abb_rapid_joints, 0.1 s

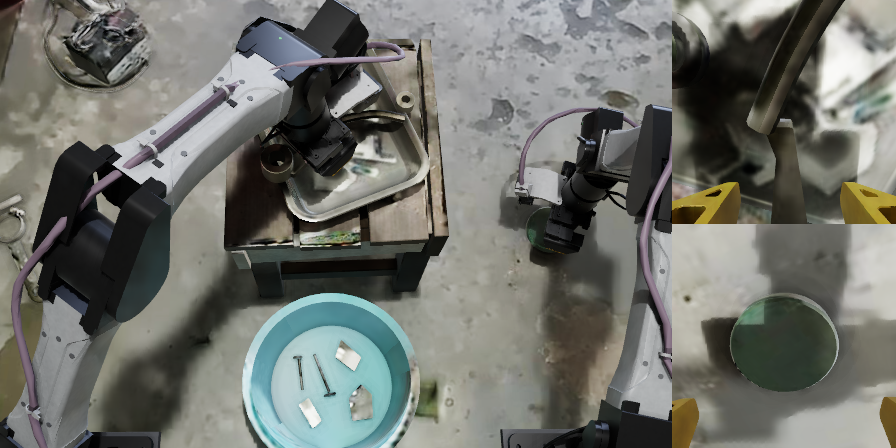R joints -13 165 95 -21 1 -84, 403 -402 82, -1 -1 -100, 94 -33 -1, 93. L joints -36 135 115 -61 2 11, 399 16 385, 11 -11 -99, -73 -68 0, 47. Camera 16 -4 1201, 32 0 -95, -1 -100 0
T_ROB_R: MoveAbsJ [-12.6,165.1,95.4,-21.0,0.9,-83.5], vmax, fine, tool0;
T_ROB_R: g_MoveTo 93.5;
T_ROB_L: MoveAbsJ [-35.7,135.3,115.1,-61.2,2.2,11.2], vmax, fine, tool0;
T_ROB_L: g_MoveTo 47.4;

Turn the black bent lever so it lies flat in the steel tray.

T_ROB_R: g_MoveTo 94.0;
T_ROB_L: MoveAbsJ [-35.7,136.1,115.5,-61.3,1.6,11.1], vmax, fine, tool0;
T_ROB_L: g_MoveTo 46.3;
